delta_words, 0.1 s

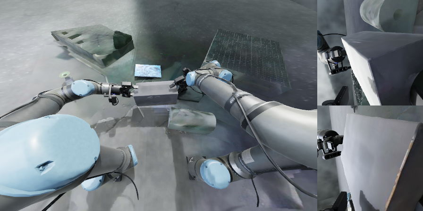R 99 502 390, -85 43 -30, 43 90 6, 88. L -143 511 391, 94 30 13, -31 95 2, 88. Camera 775, 1 88 47, 100 -1 0

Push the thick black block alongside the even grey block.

R left 18 up 1 away 1 tipaway 0 L left 16 up 1 away 3 tipaway 0 close 1
